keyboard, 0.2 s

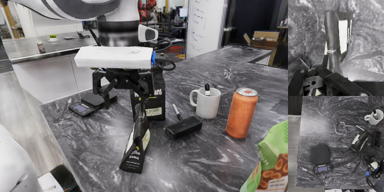R -60 238 386, -3 100 0, -99 -3 12, 88. Camera 394, -2 46 89, 100 4 0

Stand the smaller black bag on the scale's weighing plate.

> d5 f1 s4 q1 x1
